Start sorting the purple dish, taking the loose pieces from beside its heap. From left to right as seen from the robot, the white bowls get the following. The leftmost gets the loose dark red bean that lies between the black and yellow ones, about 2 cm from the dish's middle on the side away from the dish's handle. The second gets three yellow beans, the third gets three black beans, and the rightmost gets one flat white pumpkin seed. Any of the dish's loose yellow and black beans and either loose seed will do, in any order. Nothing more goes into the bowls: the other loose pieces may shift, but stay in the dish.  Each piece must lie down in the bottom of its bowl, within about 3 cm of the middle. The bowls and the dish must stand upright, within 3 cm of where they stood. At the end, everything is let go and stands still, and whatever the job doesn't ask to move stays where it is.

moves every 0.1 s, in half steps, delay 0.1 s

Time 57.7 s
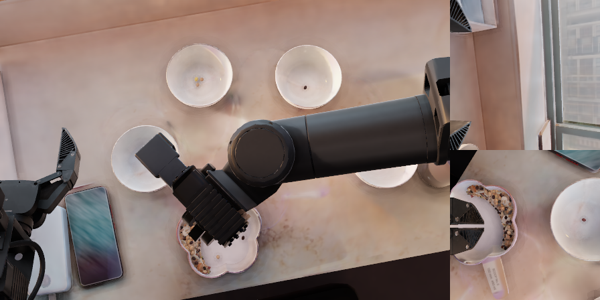C578 R496732272500600500571500570006e573644282 L428698306497531595600501503109e441685162

R520500533
R537500565
R550498587502504501500
R562496609502506501500
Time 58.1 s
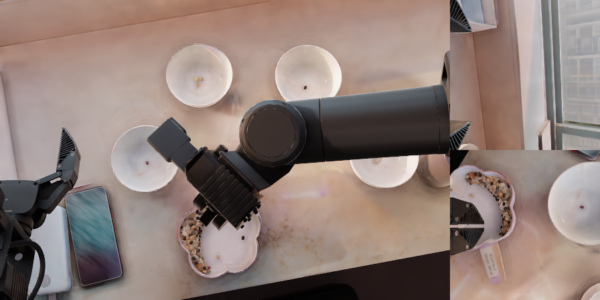C578 R501732279500600499571501571006e576642283 L428698306497531595600501503109e441685162

R566496615500506500500
R568496620503506499500
R567496617503506499500
R566496615503506499500
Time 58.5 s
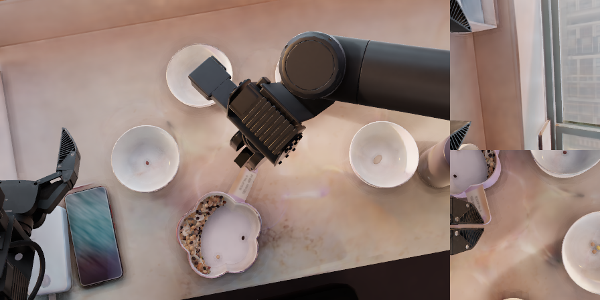C578 R514731301500600499572501569006e581637284 L428698306497531595600501503109e441685162

R567496617503506499500
R566496615500506500500
R563496611500506500500
R552514594
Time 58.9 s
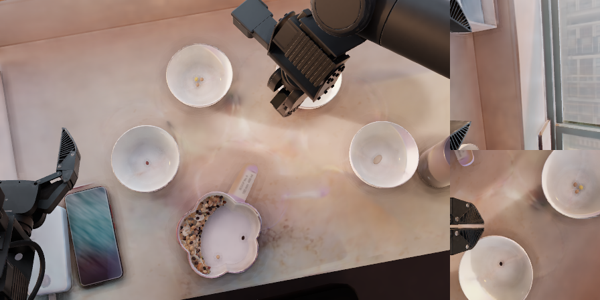C578 R528732324499600499575501567006e579633285 L428698306497531595600501503109e441685162

R542532576
R526554540
R514564518
R504560500
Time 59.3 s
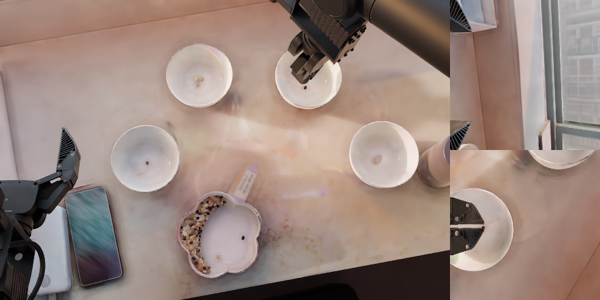C578 R535738338499600500576501565006e571633284 L428698306497531595600501503109e441685162

R504548495
R501526496501500498514
R502512494499500497511
R500504496498500499508
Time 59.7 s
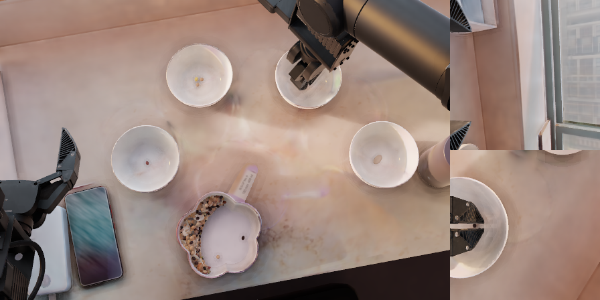C578 R535745338500600500576500565011e567637283 L428698306497531595600501503109e441685162

R501504498
R501504498
R501504498
hold
hold
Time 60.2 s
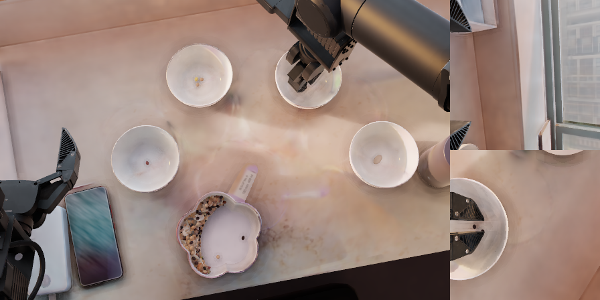C578 R535746338500600500576500565016e566637283 L428698306497531595600501503109e441685162

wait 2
R500480500500500500495
R500460500500500500495
R493430491
R487416478501496503500
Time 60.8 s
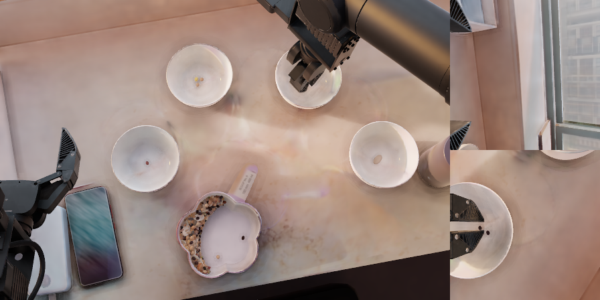C578 R535742336501600499576500565012e569636284 L428698306497531595600501503109e441685162

R469436439501488503500
R458460407501484503500
R450486378499480504500
R453498375499476502500
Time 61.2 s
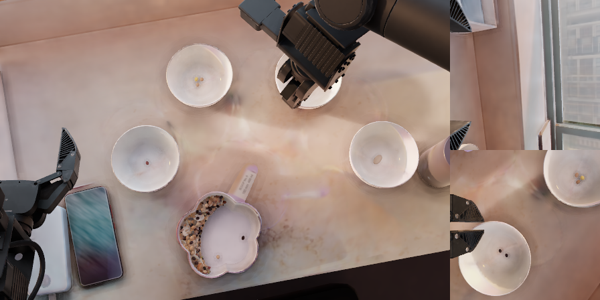C578 R529731322501600501570499571011e581633285 L428698306497531595600501503109e441685162

R451502370497474501500
R453502371497474501500
R454502372497474501500
R455502370498474499500
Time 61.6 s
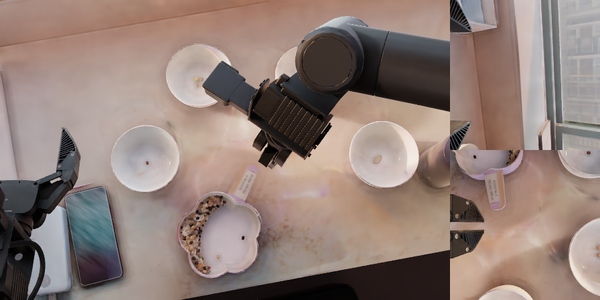C578 R519730297500600500557500582011e585636284 L428698306497531595600501503109e441685162

R453504375500476500500
R453506380499478502500
R465518401498486499500e472542489
R473530419498490499500e471546485
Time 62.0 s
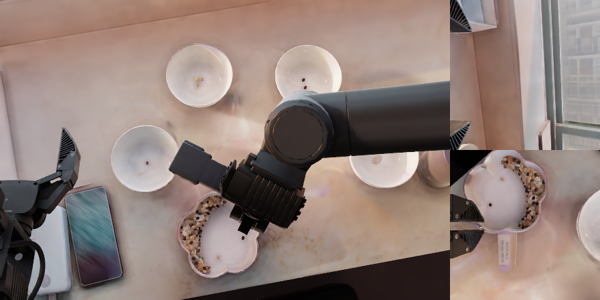C578 R510731275500600501544499590011e581640283 L428698306497531595600501503109e441685162

R483536449
R492534476
R498520493
R500506496
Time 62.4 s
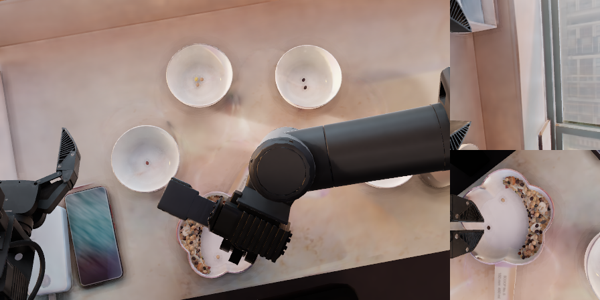C578 R507738266500600500541500591011e578647281 L428698306497531595600501503109e441685162

hold
hold
R496516500500494500500
R492532503500490500500
R493540502498490499500
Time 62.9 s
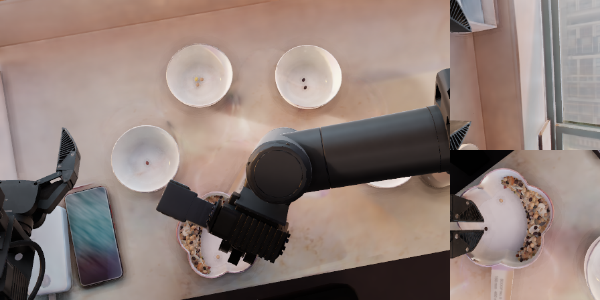C578 R506740266500600500539500592011e577648280 L428698306497531595600501503109e441685162

R496542500498492499500
R498532499
R501522496
R501514498
